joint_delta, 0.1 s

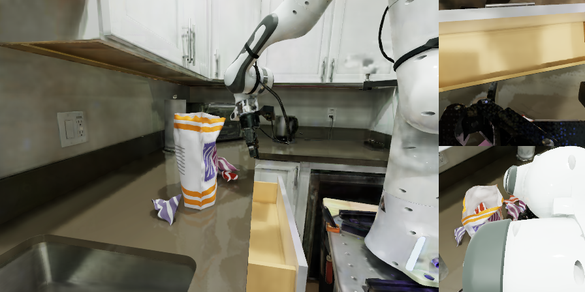R joints -16 13 -18 -125 10 115 -44, 386 -233 99, -26 28 -92, -4 95 30, 88. Camera 236 538 309, 35 -91 -21, -93 -36 2

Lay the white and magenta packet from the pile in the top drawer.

R521496522525451542431500
